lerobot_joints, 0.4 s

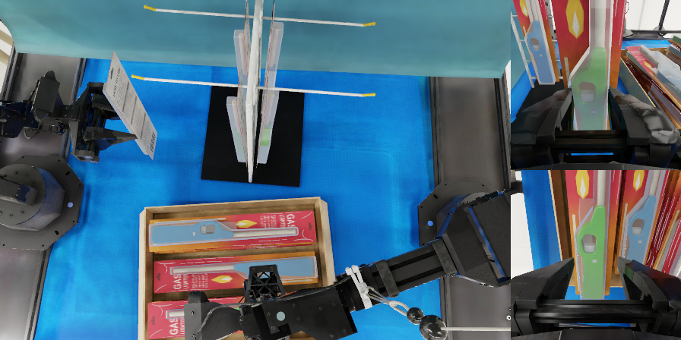R joints 23 23 -15 2 84 15, -188 -45 164, 0 -3 -100, 99 14 -1, 50. L joints 80 -1 73 -97 85 162, 139 231 169, -3 -100 -4, -100 3 1, 36. Camera -141 -16 916, 27 1 -96, 6 -100 1
{"right_j1.pos": 23.2, "right_j2.pos": 23.0, "right_j3.pos": -14.9, "right_j4.pos": 1.6, "right_j5.pos": 83.5, "right_j6.pos": 15.0, "right_grip.pos": 72, "left_j1.pos": 80.2, "left_j2.pos": -0.6, "left_j3.pos": 73.3, "left_j4.pos": -96.7, "left_j5.pos": 85.5, "left_j6.pos": 162.0, "left_grip.pos": 51}

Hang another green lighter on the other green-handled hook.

{"right_j1.pos": 23.2, "right_j2.pos": 23.0, "right_j3.pos": -14.9, "right_j4.pos": 1.6, "right_j5.pos": 83.6, "right_j6.pos": 15.0, "right_grip.pos": 71, "left_j1.pos": 77.0, "left_j2.pos": -0.9, "left_j3.pos": 71.8, "left_j4.pos": -99.0, "left_j5.pos": 83.3, "left_j6.pos": 160.9, "left_grip.pos": 0}
